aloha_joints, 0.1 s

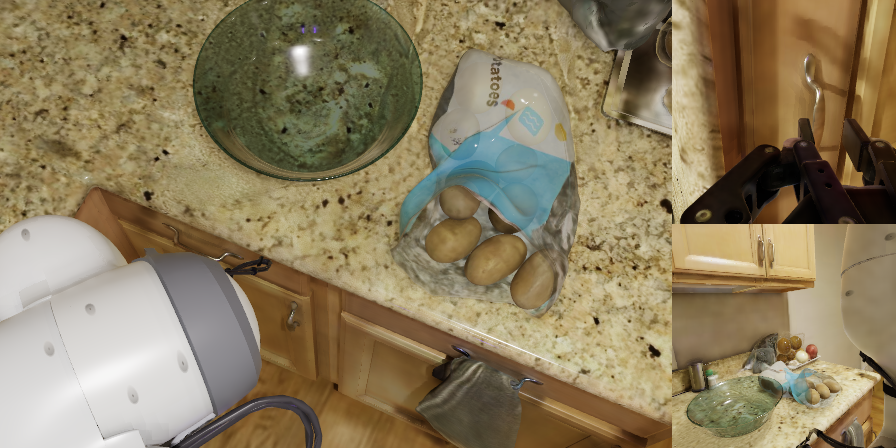R joints 27 39 9 -132 -127 125 79, 494 212 -87, 80 -21 -56, -54 16 -82, 30. Camera 144 -32 1010, 38 5 -92, 12 -99 0
[0.467, 0.688, 0.157, -2.305, -2.209, 2.174, 1.386, 0.34]

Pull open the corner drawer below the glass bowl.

[0.483, 0.721, 0.150, -2.283, -2.252, 2.135, 1.417, 0.34]
